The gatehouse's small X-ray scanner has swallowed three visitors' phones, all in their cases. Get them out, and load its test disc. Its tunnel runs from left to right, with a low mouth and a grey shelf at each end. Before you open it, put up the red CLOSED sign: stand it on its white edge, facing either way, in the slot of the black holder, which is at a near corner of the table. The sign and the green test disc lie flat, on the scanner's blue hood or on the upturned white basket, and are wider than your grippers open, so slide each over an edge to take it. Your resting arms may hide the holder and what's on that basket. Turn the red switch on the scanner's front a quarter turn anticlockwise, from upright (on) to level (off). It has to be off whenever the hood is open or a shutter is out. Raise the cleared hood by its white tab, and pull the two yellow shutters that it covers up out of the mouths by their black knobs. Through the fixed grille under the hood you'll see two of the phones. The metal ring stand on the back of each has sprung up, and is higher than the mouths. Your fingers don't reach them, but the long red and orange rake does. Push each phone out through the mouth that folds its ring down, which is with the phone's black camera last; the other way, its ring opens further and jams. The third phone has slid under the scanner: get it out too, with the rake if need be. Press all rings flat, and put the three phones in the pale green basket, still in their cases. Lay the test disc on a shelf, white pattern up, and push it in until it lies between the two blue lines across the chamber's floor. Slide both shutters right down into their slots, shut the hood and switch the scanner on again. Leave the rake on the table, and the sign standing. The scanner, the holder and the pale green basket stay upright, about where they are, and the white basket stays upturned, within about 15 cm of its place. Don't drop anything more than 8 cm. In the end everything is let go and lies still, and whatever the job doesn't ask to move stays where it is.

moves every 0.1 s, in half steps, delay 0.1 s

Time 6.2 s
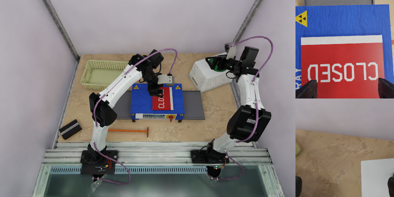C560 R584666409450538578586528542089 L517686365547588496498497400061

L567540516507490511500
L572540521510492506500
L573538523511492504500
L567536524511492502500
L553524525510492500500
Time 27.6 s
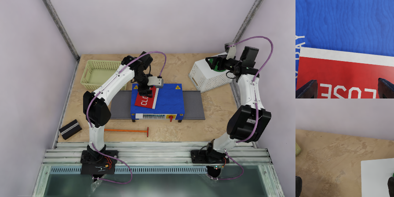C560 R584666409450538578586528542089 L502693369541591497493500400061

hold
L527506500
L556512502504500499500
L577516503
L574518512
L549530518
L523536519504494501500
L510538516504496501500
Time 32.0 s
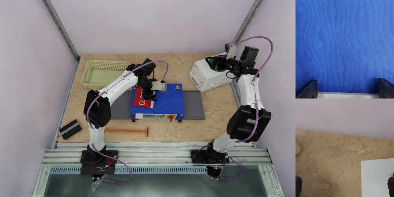C560 R584666409450538578586528542089 L508703370547588498490504401061

L433510493496498517500
L432510491496498517500
L432512491496498517500
L430512491496498517500
L433512493494496518500
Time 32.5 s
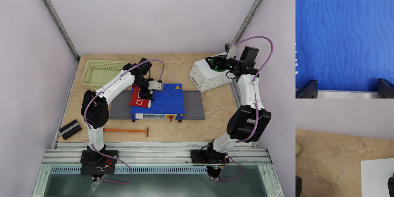C560 R584666409450538578586528542089 L504703371548588499490504401061

L435512492494496518500
L439514491494498520500
L442514490496498519500
L446514490496498519500
L446514490496498519500
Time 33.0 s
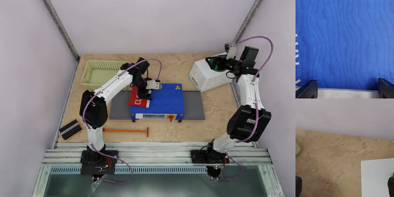C560 R584666409450538578586528542089 L502703371548588499491503400061

L448514489496498519500
L448514489496498519500
L448514489496498519500
L448514489496498519500
L451514491494498520500
L451514491494498520500
L451514491496498519500
L451514491496498519500
L451514491494498520500
L451514491496498519500
L500500500500500500500
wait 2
L494502501
L491502498498496519500
L490504492496494536500
L497502495498494544500
L502502491498494544500
L500498490499494539500
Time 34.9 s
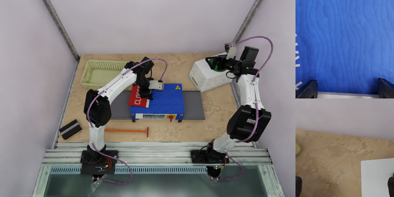C560 R584666409450538578586528542089 L503704372537593500491503400061

L497496488498496527500
L497502486498498517500
L496508484496500509500
L500512484495500505500
L500516484495500505500
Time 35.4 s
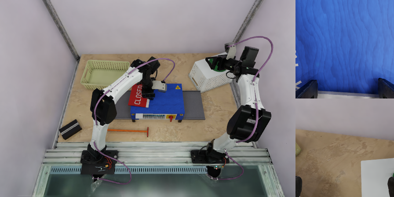C560 R584666409450538578586528542089 L503704372525597501493503400061

L500516484495500505500
L498516482495500505500
L498516482495502505500
L498516482495502505500
L500516482493502506500
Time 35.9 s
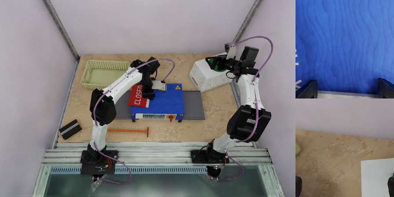C560 R584666409450538578586528542089 L503704372525597502494503400061

L498516482494502508500
L498516482494502508500
L500516482494504508500
L500516484493504506500
L500516484493502506500
L500516484493502506500
L500516484493502506500
L500516484493504506500
L498510484495504505500
L498502484495506505500
L486504485495504505500
L474504485495504505500
L474504485495504505500
L468504485493504506500
L464504484494506508500
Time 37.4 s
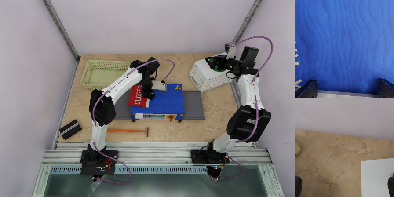C560 R584666409450538578586528542089 L503704372526597502494504400061

L457504483494506508500
L457504483494506510500
L451506484492504512500
L449506485493502514500
L444506486493502514500
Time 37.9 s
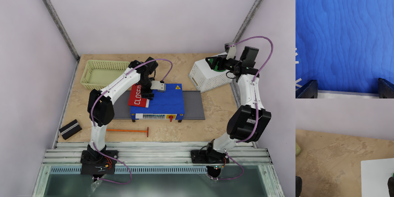C560 R584666409450538578586528542089 L502704372529596502493504400061

L439506485493502516500
L444506486493502516500
L449506485493502516500
L453506484493502516500
L453506484493502516500
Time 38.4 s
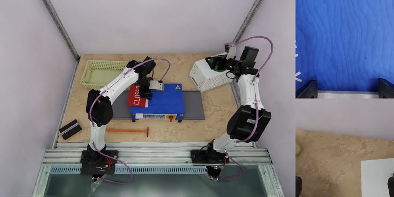C560 R584666409450538578586528542089 L500704372529596501493503400061

L453506484493502516500
L453506484493502516500
L453506484493502516500
L453504484495502515500
L453506484495502515500
L456506485493502516500
L456506485493502516500
L458504485493502516500
L458504485493500516500
L458504485493500516500
L458506485493502516500
L458506485493502516500
L458506485493502516500
L458504485493500516500
L458506485493500516500
L458506485493502516500
L500500500500500500500
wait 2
L496500499
L496498499495502505500
L498496498492504510500
L490496500494502508500
L481496498495502507500
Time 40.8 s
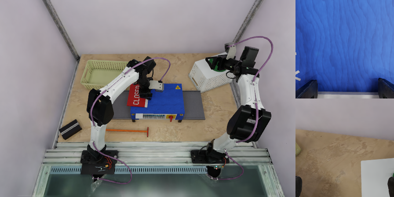C560 R584666409450538578586528542089 L500704372528596499493501400061

L477494499
L474494502
L467494501
L464494502
L462494502
L463494500
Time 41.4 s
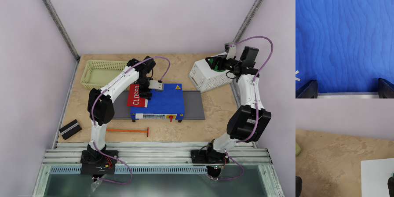C560 R584666409450538578586528542089 L499704372528596498491500400061

L467494499501498506500
L469494499501498506500
L469494499502498508500
L469494499500498508500
L469494499500498508500
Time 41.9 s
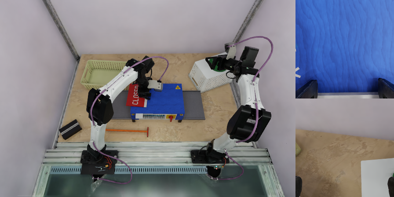C560 R584666409450538578586528542089 L499704372529596498491500400061

L469494499500498508500
L471494498500498508500
L479494497501500506500
L487494495
L490496494
L497494495
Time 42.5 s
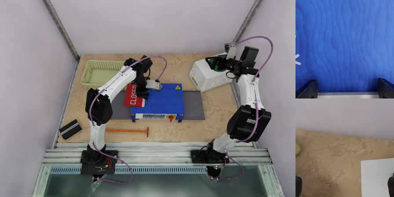C560 R584666409450538578586528542089 L495704373526596498492500400061

L501494496
L503494497
L505494497
L507496496
L507496496
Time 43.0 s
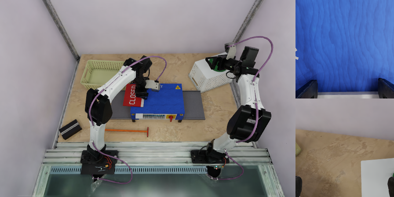C560 R584666409450538578586528542089 L494704373524597498492500400061

L508496498
L508496498
L508496498
L508496498
L518494496498500498500
L527492492
L530486489496498501500
L538482494498498498500
L535470500498498498500
L525462503
L529444518506500492500
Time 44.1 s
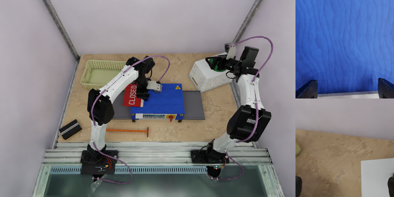C560 R584666409450538578586528542089 L495701369521598494491496400061

L534430531515504486500
L539412563528510477500
L535404582537514473500
L498426574542518470500
L461450556544520470500
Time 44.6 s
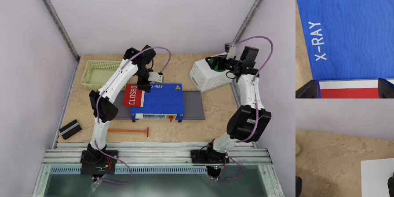C560 R584666409450538578586528542089 L498686376528596505487509401061

L462472533536518476500
L470442540551520462477
L478430546562524455477
L488450536550522460486
L477444544556520459500
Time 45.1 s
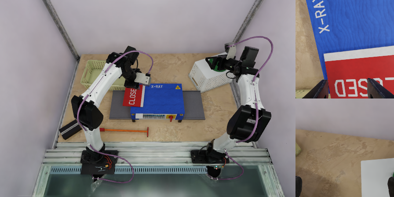C560 R584666409450538578586528542089 L483687376535593515481522404039

L476440548562522455500
L464450541566526456500
L458438542574526455500
L463436543578528456500
L466440540581530457500
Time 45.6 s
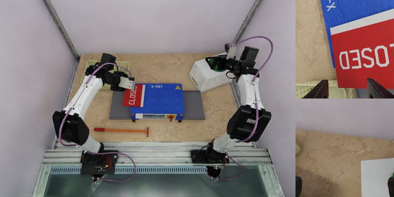C560 R584666409450538578586528542089 L468686377550580533481547414039

L466454538581532461500
L461462535584532463500
L461470527585532467500
L460474521587532468500
L468474511590534472500
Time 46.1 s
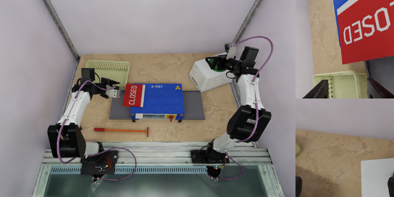C560 R584666409450538578586528542089 L455692377566557549487573433039

L472476504592536473500
L486480493589536478500
L492484483584536481500
L509482477581538488500
L519474475582540492500
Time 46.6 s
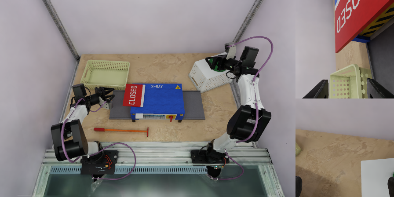C560 R584666409450538578586528542089 L447701374577529557494592461039

L530470479571536496500
L531470483557532497500
L528470488543526499500
L526476488533522499500
L526484486524520499500
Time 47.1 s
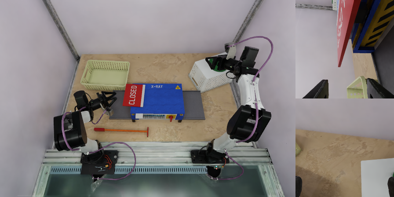C560 R584666409450538578586528542089 L450704370584513552493599487039

L524488486518518498500
L522490489516516496500
L520492489514516497500
L520494489514516497500
L517488492514514497500
